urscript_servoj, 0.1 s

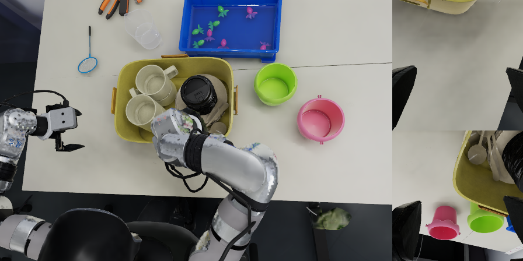R joints -128 -50 101 -23 30 56 74, 248 -99 219, 3 -23 -97, 91 40 -7, 82. L joints -77 93 -69 2 -33 18 -75, 267 246 194, 5 -34 -94, -98 -20 2, 83. Camera 149 -200 874, 16 18 -97, 1 -98 -18
servoj([-2.2283, -0.8640, 1.7689, -0.4015, 0.5184, 0.9736, 1.2913]) # right
rq_move(4) # right
servoj([-1.3482, 1.6242, -1.2012, 0.0394, -0.5801, 0.3134, -1.3133]) # left
rq_move(1) # left

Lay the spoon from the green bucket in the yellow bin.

servoj([-2.2399, -0.8991, 1.7663, -0.4285, 0.5326, 0.9681, 1.3007]) # right
rq_move(0) # right
rq_move(0) # left
